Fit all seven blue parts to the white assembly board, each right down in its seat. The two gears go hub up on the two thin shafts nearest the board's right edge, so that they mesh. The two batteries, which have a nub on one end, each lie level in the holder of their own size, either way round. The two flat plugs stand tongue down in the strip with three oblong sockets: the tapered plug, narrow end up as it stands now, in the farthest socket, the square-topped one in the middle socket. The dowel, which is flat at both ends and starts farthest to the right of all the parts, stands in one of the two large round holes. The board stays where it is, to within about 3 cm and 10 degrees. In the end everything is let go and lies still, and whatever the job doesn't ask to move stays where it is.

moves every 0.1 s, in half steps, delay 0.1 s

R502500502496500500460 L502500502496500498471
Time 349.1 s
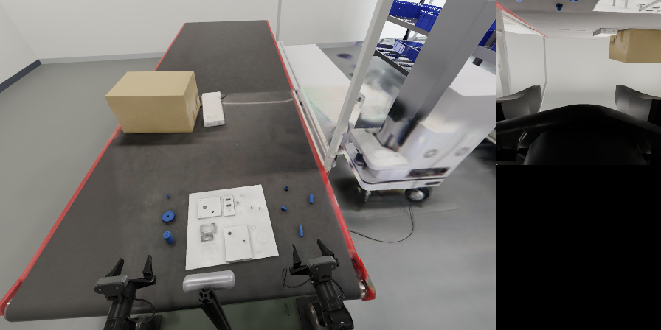C546 R551684336481515597402502481086 L405684323489510599401499489086

R502500504492502500460 L504500502492502496471
R503498512480504499468 L508498508481502487485
R507490518472506497487 L511492515473504479500
R509478524470508498500 L513478521469502476500
R509472528472508501500 L513470523469502474500
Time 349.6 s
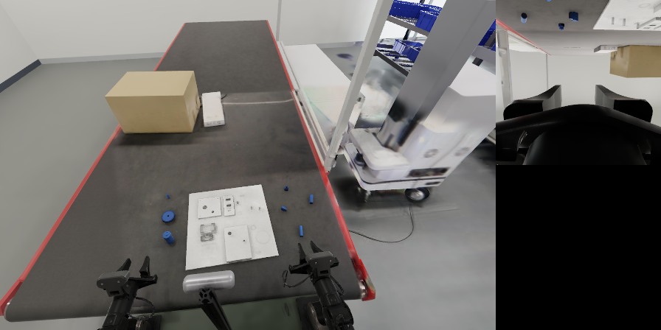C546 R552688338484531594401500483038 L406688325491527596401505489057

R506476532472508501500 L513474527469498476500
R506478536470508500500 L510476531469496476500
R508482538470510500500 L510480535471492478500
R508484540470510498500 L510480537471490482500
R508490544470510498500 L506484540471486486500
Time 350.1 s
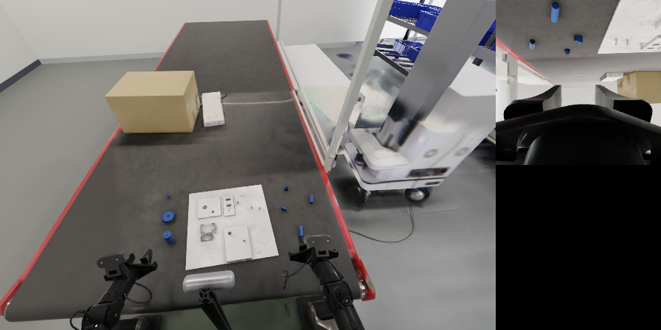C546 R553688343488554584401496489038 L408687330495552585403517485057

R508494546470510496500 L502484542473482489500
R507498548470510496500 L500486546472480493500
R509500549470508496500 L501490548474482495500
R509506549470508496500 L499494550474480499500
R511510549470508498500 L499496550476478501500
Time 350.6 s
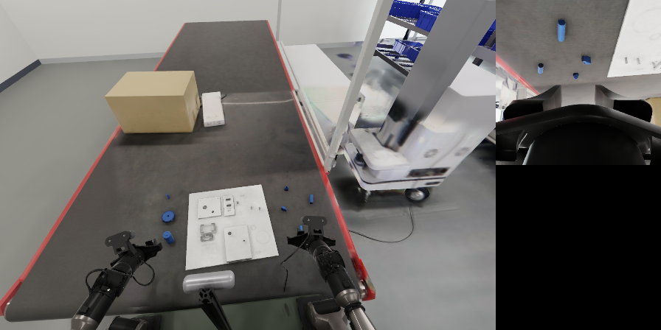C546 R554692352494573568400494497038 L409688339490570571407518469057

R511516549470510498500 L499498550478476503500
R511522549470510498500 L499498550480476507500
R514526547470510496500 L499502552481474509500
R516528545470510496500 L497502552483474511500
R513512529480506497500 L492494532489480511500
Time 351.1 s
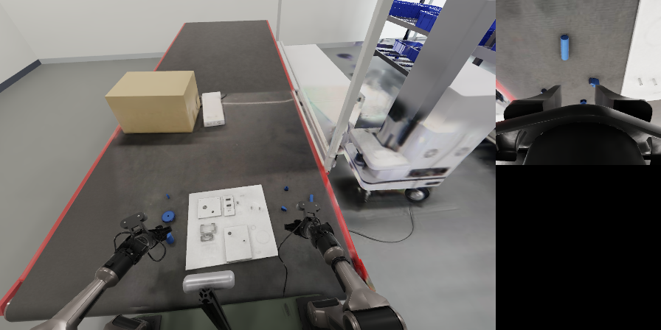C546 R555702362498588548400495505038 L412693351480581555412510453057

R513508523482506497500 L489490523493482512500
R513508519484506497500 L489488519495482514500
R513508519484506499500 L489488519497484514500
R511504513486506499500 L485484513497486514500
R510498509490504499500 L482482507499488512500
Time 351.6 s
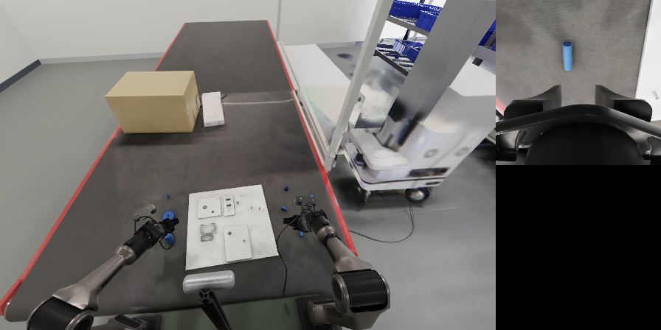C546 R556709367500593536400496509038 L414697357473583549416505446057

R510494505492504498500 L480478501499490512500
R510492503494502498500 L480478499501490512500
R510492501494502498500 L480476497501492512500
R510492501494502498500 L480476497501492512500
R510490503 L480474499501492512500
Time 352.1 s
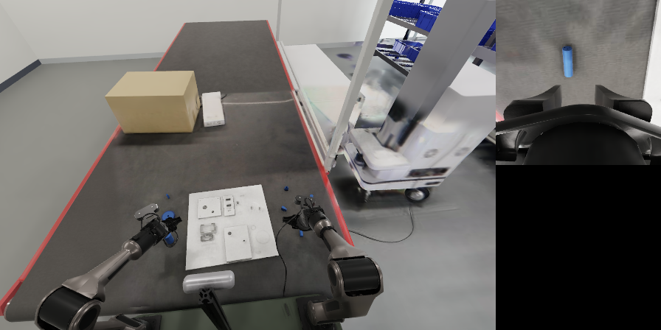C546 R557713368500595531401497510038 L414699358471583547417503444057

R510484501 L478472497503492510500
R508478498 L478470495503492510500
R508474500 L478468495503494510500
R506474500 L478468493503494510500
R508474500 L478468493501494510500
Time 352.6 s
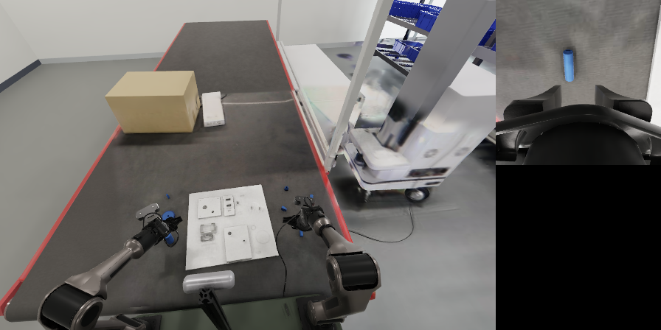C546 R557714368500596529401497511038 L414700358471583547418503444057

R508472500 L478468493501494510500
R506476498 L480472493501494510500
R504482496 L484478493502496508500
R502490496 L490486493
R502494498 L494492498
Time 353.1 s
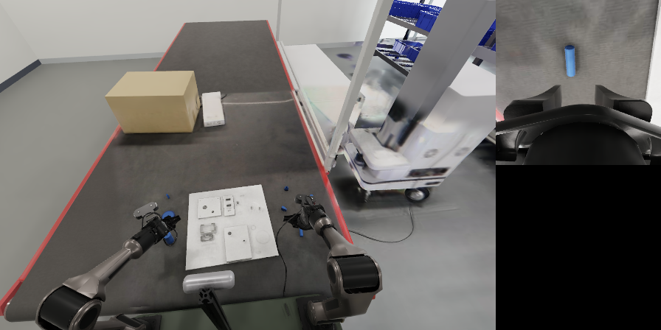C546 R558711368501595530401497511038 L412696358467581547418500442057

hold
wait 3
R502506500
R502512500
R502514500
R502520500498500500500
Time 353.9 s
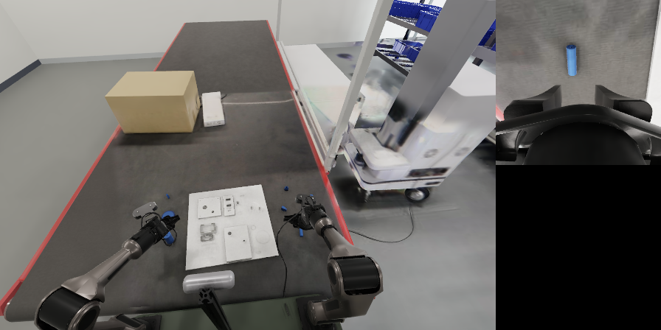C546 R558711368501595530401498511038 L412696358466581547419500442057

R502524498
R502526498
R502528498
R502530498
R502528498
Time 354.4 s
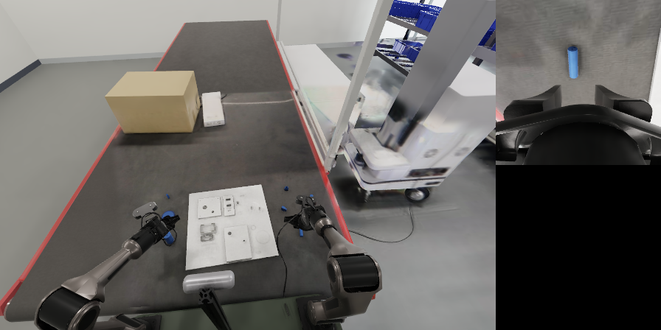C546 R559713368501595530401498511038 L412696358466581547419500442057

R502528498
R502528498
R500526496
R500526496
R500528496
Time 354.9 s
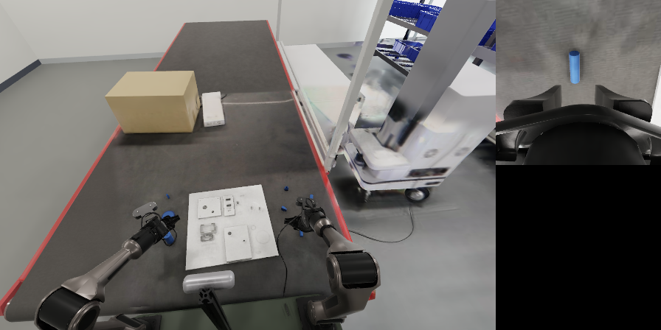C546 R559716368501595530401498511038 L412696358466581547418500442057

R500526498
R500528496
R500528496
R500528496
R500528496
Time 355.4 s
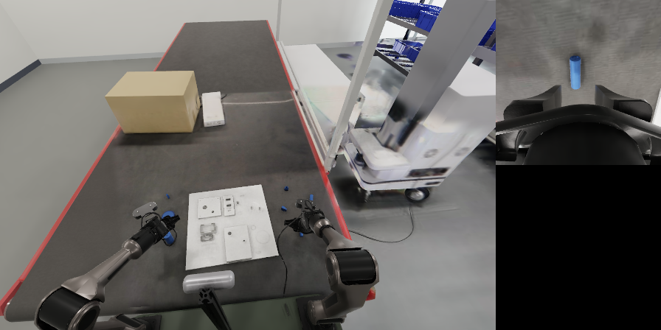C546 R559720368501595530401498510038 L412696358466581547418500442057

R500528496496502500500
R500526496
R500526496
R498528496
R498526494
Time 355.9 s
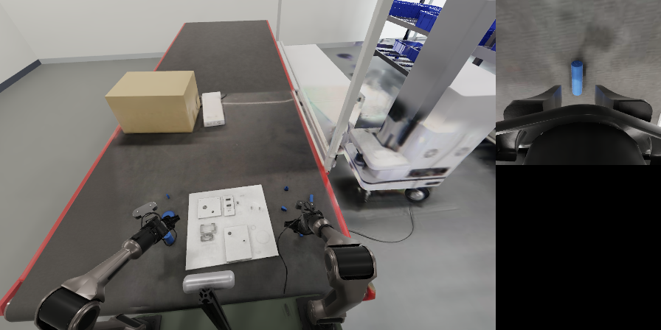C546 R560723368502596529401499511038 L412696358466581547418500442057

R498526494
R498528494
R498526494
R498526494
R498526494
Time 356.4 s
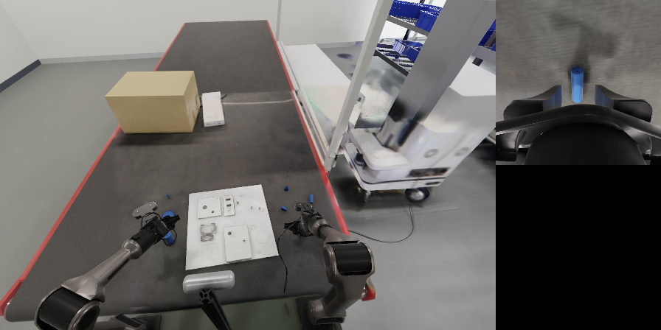C546 R560725368502596529401499510038 L412696358466581547418500442057

R498526494
R498526494
R498526494
R498526492
R498526492
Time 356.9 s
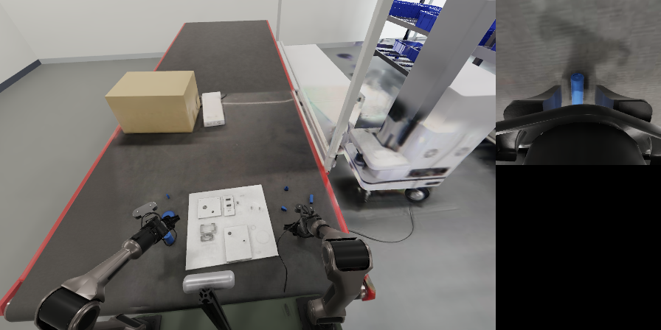C546 R560728367502596529401499510038 L412696358466581547418500442057

R498526492
R498524494
R498526492
R500500500500500500500
R500500500
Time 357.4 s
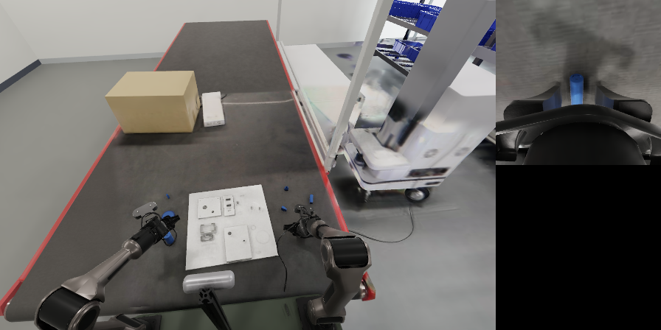C546 R560729369502595531401499511038 L412696358466581547418500442057

R500504498
R500504498
R498504498
R498504496
R498504496
R500500498498502502500 L502516500
R502496500496504504500 L504532502
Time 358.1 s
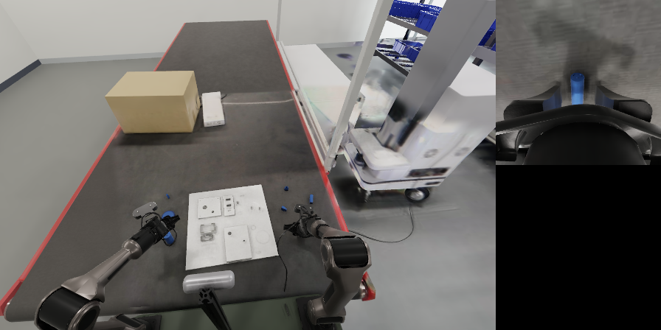C546 R560729369502595531400499510038 L412696358466581547419500442057

R502496500496504504462 L506548502
R500498500496502504462 L510558503
R498502498498502502478 L510560503
R498502498498500500488 L510558503
R500502500500502500488 L510558501
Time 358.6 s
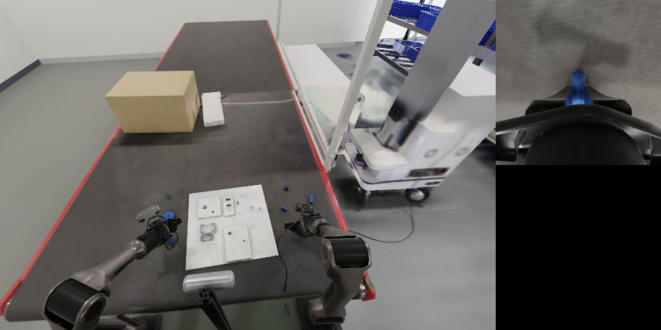C546 R560728369501596529401498511013 L412704359465581548419499442057

R500502498500502500488 L508558498
R498502500 L506558496
L504558494
L504540494
L502538492
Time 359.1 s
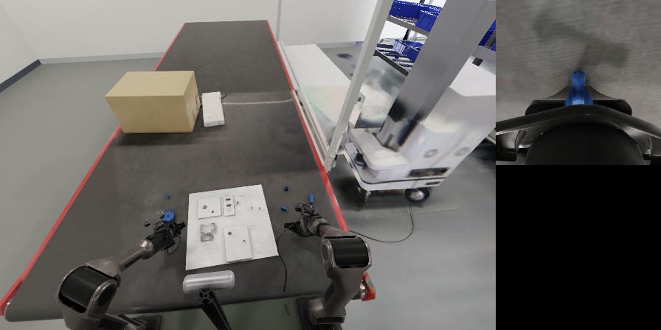C546 R560728369502596529401498512013 L413714360466581549418501443057

L501536490
L501538488
L499528488494496500500
L499524488494496500500
L497524488
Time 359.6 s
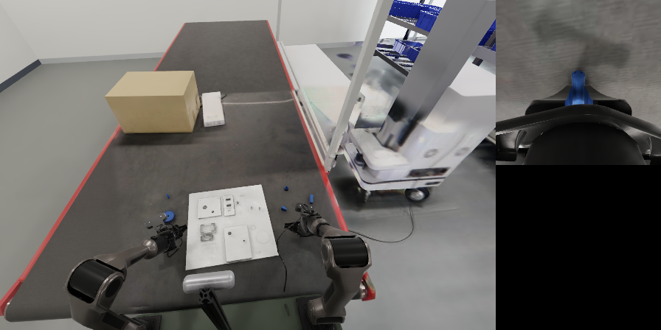C546 R560729369502596529401498512013 L414718361467581549418501443057

L497526488
L495528488
L493528486
L493522486
L493516486498496502500
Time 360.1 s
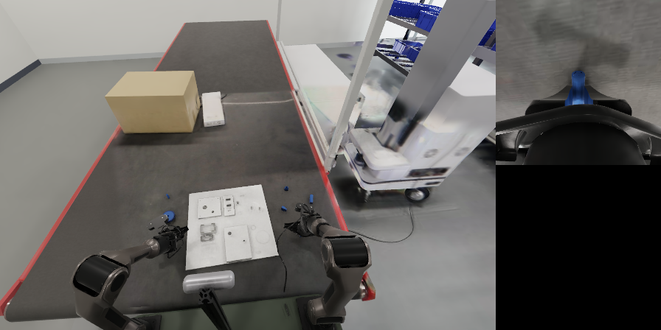C546 R560729369502596529401498512013 L414722361468581549417501444057

L491510485498494504500
L491508485496494504500
L491508485496494504500
L491508485496494504500
L491506485496494502500
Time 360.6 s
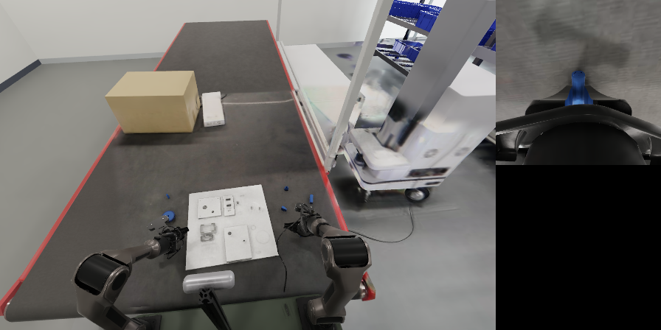C546 R560729369502596529401498512013 L414723361468581549417501444057

L493504488498494502500
L494502492
L496500498
hold
hold
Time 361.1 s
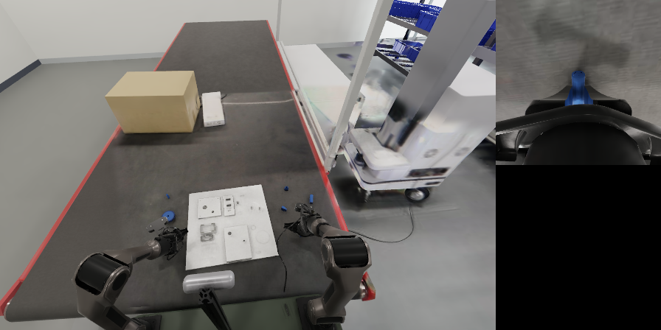C546 R560729369502596529401498512013 L414723359466581547419499442057

hold
R500492498 L500500500500500500460
R500482498 L500500500500500500460
R492464498500496500490 L500500500500500500460
R486448499500492502490 L500500500500500500469
R458446500504478502490 L500500500500500500469
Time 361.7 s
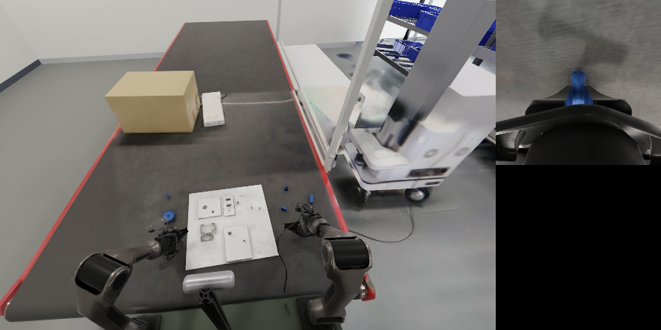C546 R559726368501596528401498510013 L414723359466581547419499442031

R432454498504468504490 L500500500500500500469
R440468499504472502490
R436474499504468504490
R430474498506466504490
R436476499506470504490
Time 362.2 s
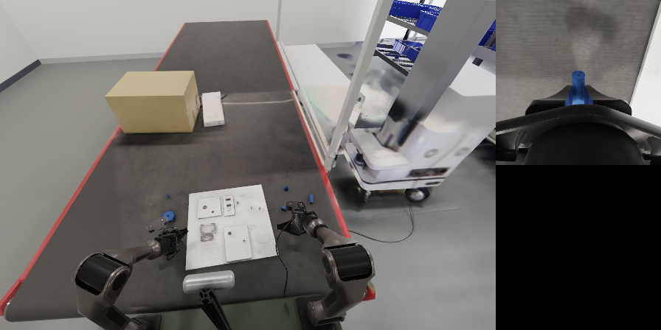C546 R547721367493595529401496489013 L414723359466581547419499442031

R430474500506468504490
R424472500508464504490
R434474501506470504490
R430474500506468506490
R422472500506464506490
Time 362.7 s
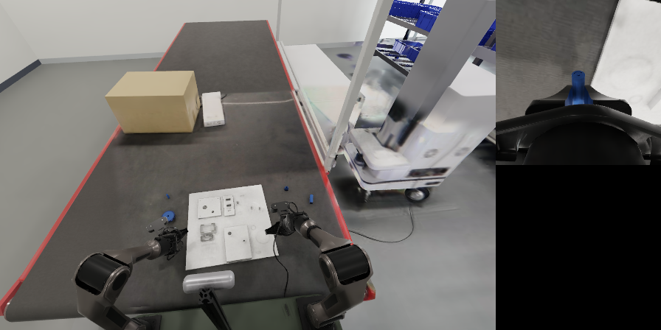C546 R533719366485595529406495465013 L414723359466581547419499442031

R432476498506470506490
R428478496504468506490
R422480496504464506490
R432482498504470504490
R428480496504468506490
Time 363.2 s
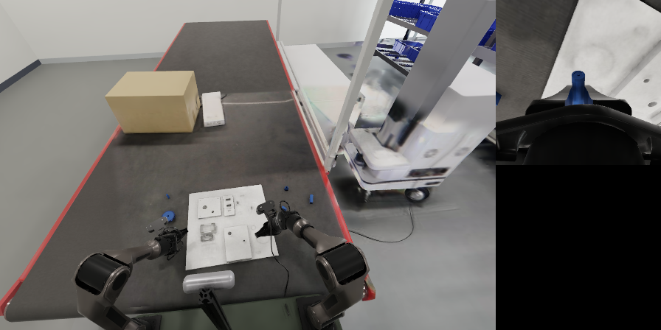C546 R519716366475593527418495443013 L414723359466581547419499442031

R420480496504464506490
R430480496502470506490
R426480496502468506490
R420478494502464506490
R430478494502468506490
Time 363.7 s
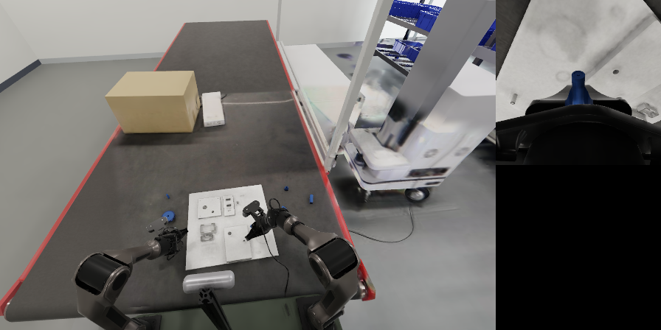C546 R505714365468592522434495425013 L414723359466581547419499442031

R426476492504468508490
R418474492504464508490
R428474492502470508490
R424472490502468508490
R418470490502464508490
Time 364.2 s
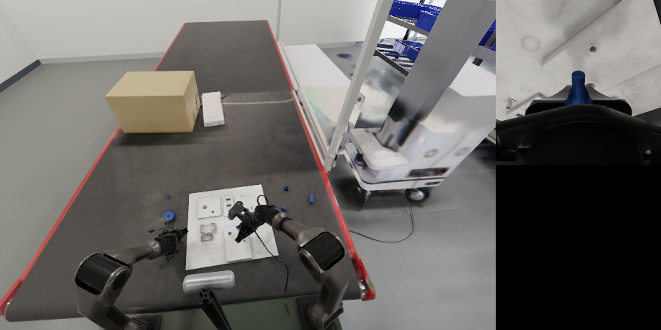C546 R491713364462591516453496412013 L414723359466581547419499442031

R428470490502470508490
R425470488501468510490
R419466486501464510490
R429466486499468510490
R425464484499466510490
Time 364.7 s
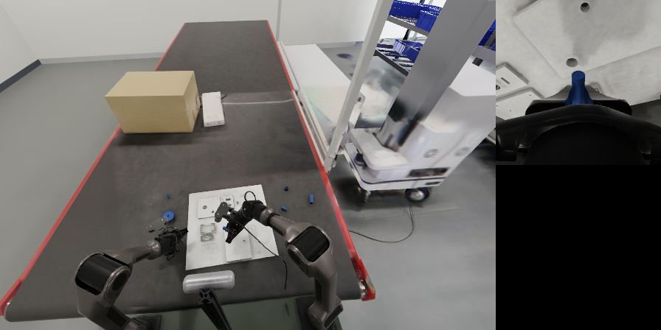C546 R478712364458590509474497404013 L413723359466581547419499442031

R421462484499464510490
R429460484499468510490
R433460482499470510490
R441458483499474510490
R445458483499476510490
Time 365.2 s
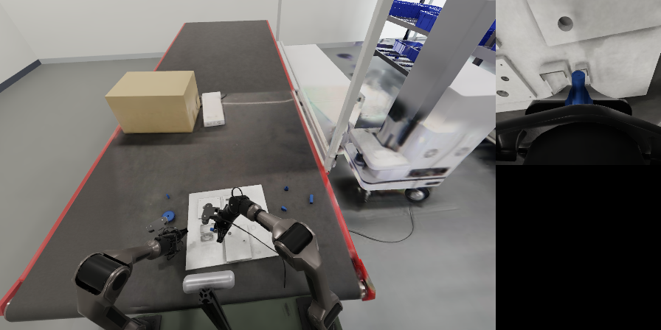C546 R464712364456590500497498400013 L413723359466581547419499442031

R453458482497480512490
R463458482497484510490
R469458482497486510490
R471458482497488512490
R471460484497488512490
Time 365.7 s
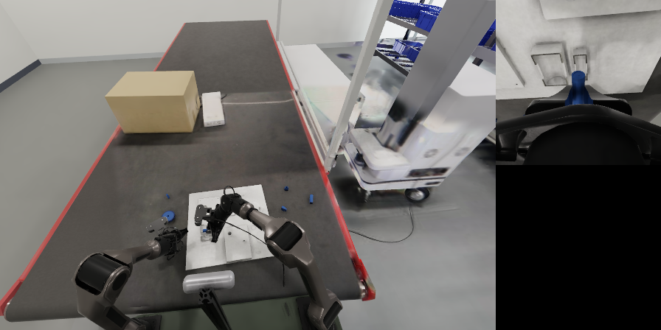C546 R458713363456590496508499400013 L413723359466581547419499442031

R471460484497488512490
R471458482497490512490
R475456483497490510490
R481452483497494510490
R485450483497496512490
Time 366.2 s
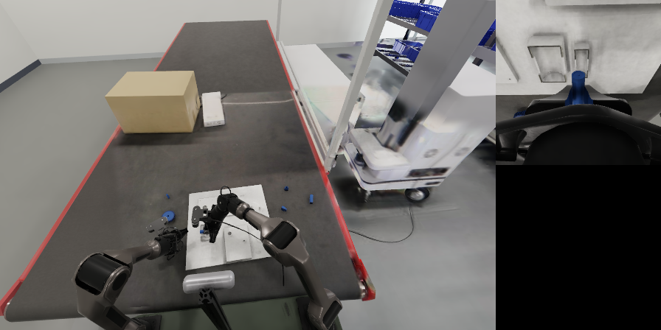C546 R455714363456590493513499401013 L413723359466581547419499442031

R489452485497496510490
R491452485497496510490
R491450485497498512490
R491456487497498510490
R494464494500500508490
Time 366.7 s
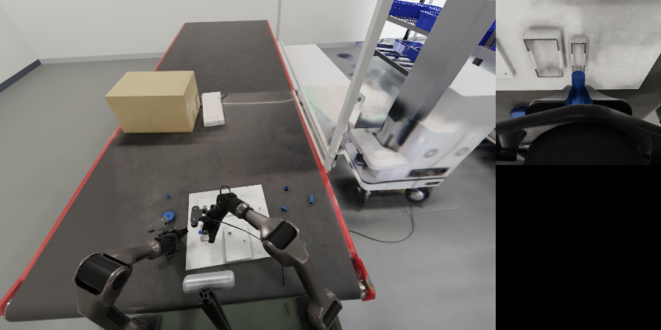C546 R454711361454588492514498401013 L413723359466581547419499442031

R498480496
R500492500
hold
hold
hold
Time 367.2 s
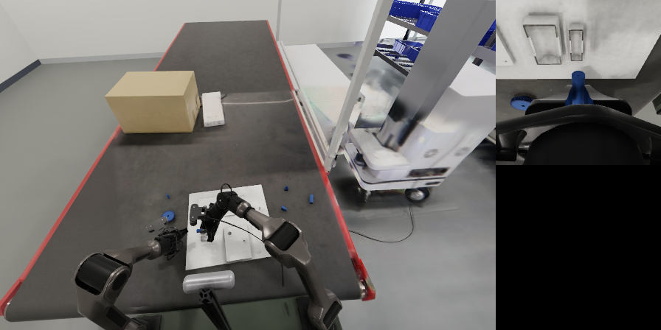C546 R453708361452587492514499401013 L413723359466581547419499442031

R504520504
R506536506
R504532506
R502538508
R502542508
R502544508
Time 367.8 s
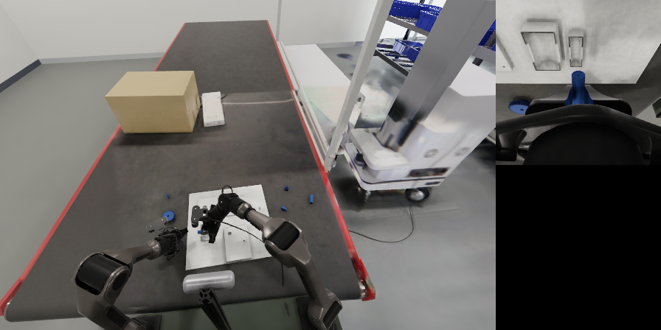C546 R454712361452587492515499401013 L413723359466581547419499442031

R502536508
R502532506
R502530506
R502532506
R502534506
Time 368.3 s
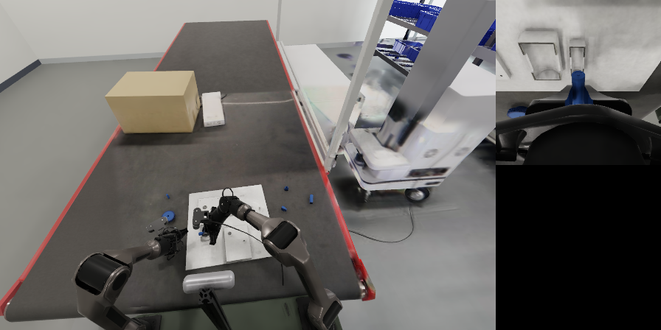C546 R454716361451587492515499401013 L413723359466581547419499442031

R502534504
R502530504
R502524504
R502520504
R502516502
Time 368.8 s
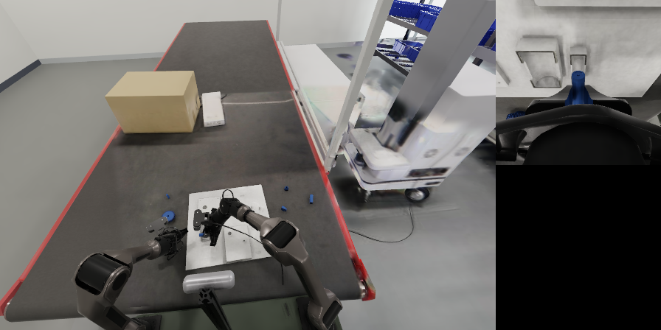C546 R454718362451587492515499401013 L413723359466581547419499442031

R502516502
R504516502
R504516502
R502514502
R502508502
hold
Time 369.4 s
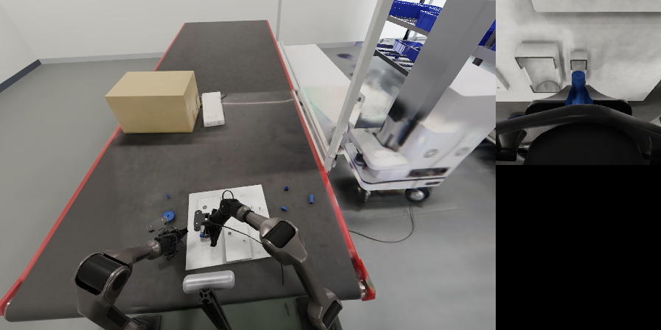C546 R454721362452587492514498401013 L413723359466581547419499442031

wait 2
R498504496
R498510494500498502490
R498512496
R500512496
R502510498
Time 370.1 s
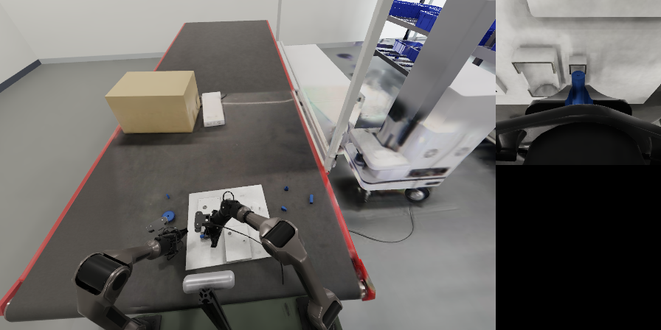C546 R454722361451587492515499401013 L413723359466581547419499442031

R506510500
R506506500
R506506500498500498490
R504504500500500492490
R502502500503500484490
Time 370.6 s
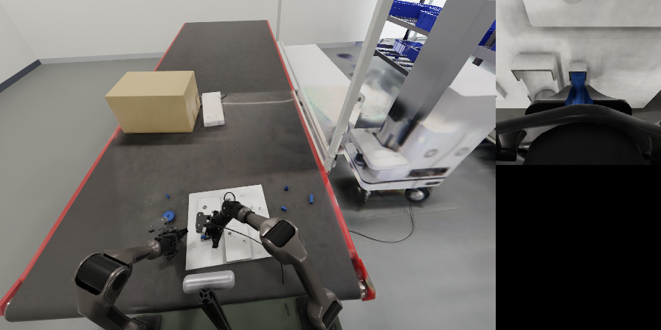C546 R455723362452587492514499401013 L413723359466581547419499442031

R502502502505500476490
R502502504507498472490
R502500502507498472490
R502500504507500474490
R502502500503500482490
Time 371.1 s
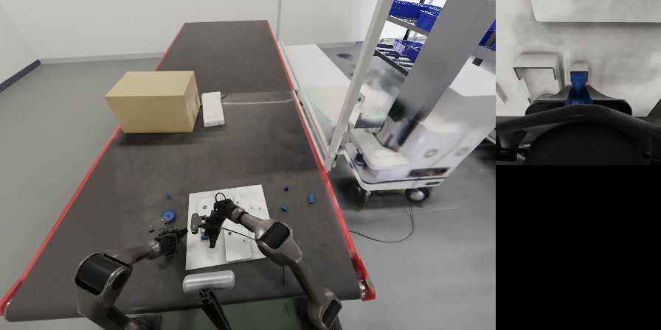C546 R455724362466594495515500401013 L413723359466581547419499442031

R500504494499500490490
R500504496
R502504496
R502504496
R502504496
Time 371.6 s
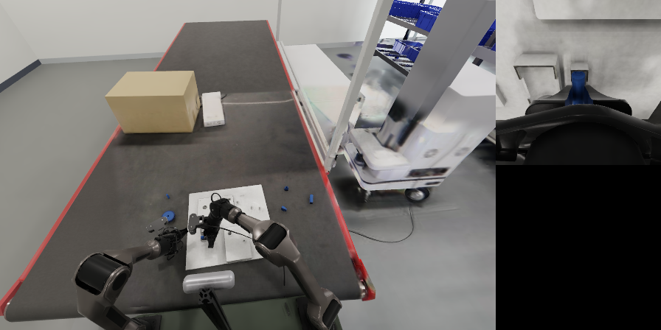C546 R455724362469595494514499401013 L413723359466581547419499442031

R502504496
R502504496
R502504496
R502502496
R502502496
R502502496
R500502498
hold
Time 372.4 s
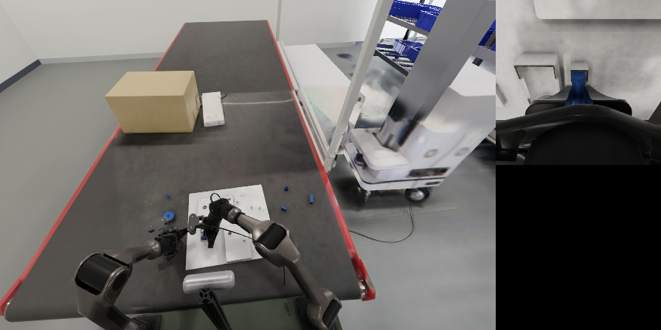C546 R455724362470595495514499401013 L413723359466581547419499442031

R500502500500500500514
R500500500500500500511
R500500500500500500507
hold
R500484504
R500476504
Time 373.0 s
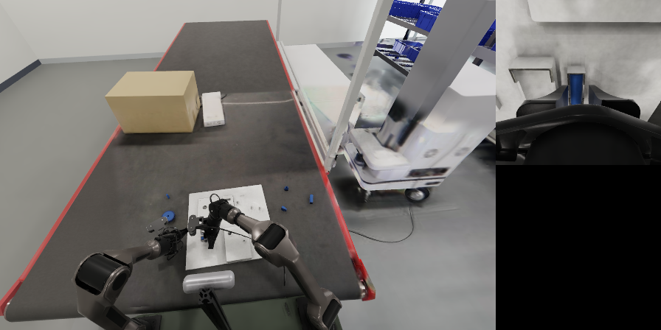C546 R455725361471596494515498401023 L413723359466581547419499442031

R506460508502504502500 L500494500
R511442515502506502500 L500488500
R534444534502512504516 L500476500
R556452549504520506516 L500464502
R565466559506524506507 L502458506
R569478562504526506500 L508454508500498494490
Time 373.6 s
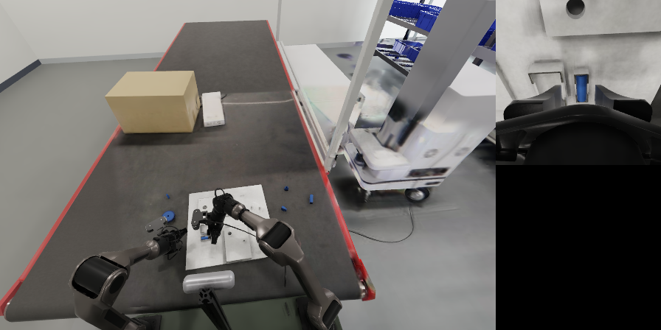C546 R463719366471596495507497400039 L413720358465582545419498442031

R567482562506526506500 L511454511499496490490
R569484562506526506500 L515454511499494486490
R548484549506520506500 L514466509501496490490
R548486549506520506500 L519474511499494484490
R553486551504522506500 L525478515497492480490
